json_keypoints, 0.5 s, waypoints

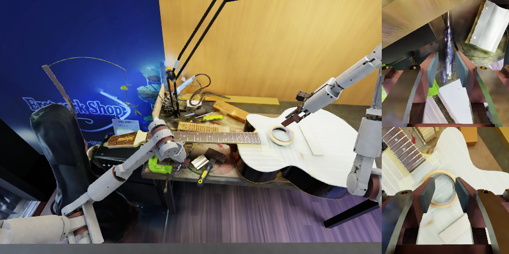R 585 -368 206, 22 26 -94, 76 -65 0, 33. L 507 37 35, 24 -15 -96, -51 -86 1, 27. Base. Head 0 48. Camera 113 -1 696, 67 -1 -75, -1 -100 0
{"right": {"points": [558.6, -399.6, 318.5, 565.0, -351.2, 205.7, 605.5, -385.7, 205.7]}, "left": {"points": [478.0, 55.0, 150.6, 494.7, 16.7, 35.6, 518.8, 57.5, 35.3]}, "base": [0.0, 0.0, 0.000], "head": [0.000, 0.836]}

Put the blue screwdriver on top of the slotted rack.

{"right": {"points": [558.6, -399.6, 318.5, 564.5, -350.9, 205.7, 605.9, -386.0, 205.7]}, "left": {"points": [478.5, 54.4, 150.3, 502.3, 28.1, 35.2, 512.5, 45.3, 35.1]}, "head": [0.000, 0.835]}
